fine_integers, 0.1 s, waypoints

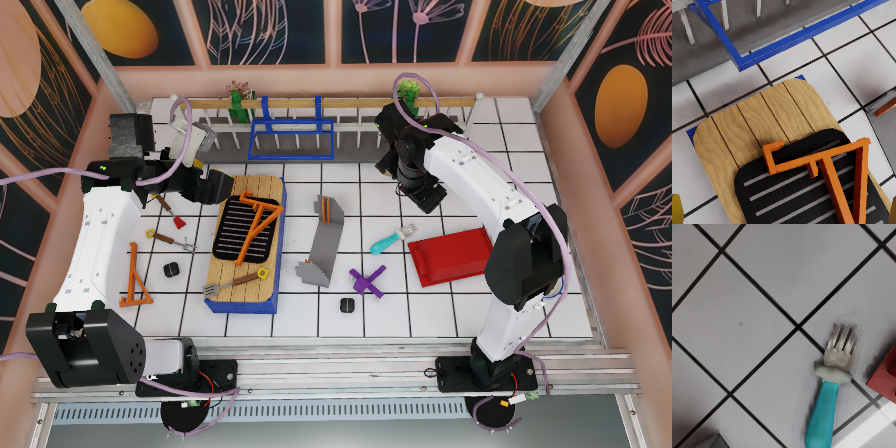R 354 -160 162, 27 -10 -96, -71 -69 -13, 93. L 341 237 241, 54 -48 -69, -55 -82 14, 74. Camera -164 1 945, 48 0 -88, -1 -100 0
35421,-15960,16231,-28365,12311,-4495,9263,34113,23693,24122,25203,-6861,9959,7364

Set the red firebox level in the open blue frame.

30340,-20911,14244,-26891,15659,-2125,9297,34123,23644,24053,25199,-6887,9896,7436
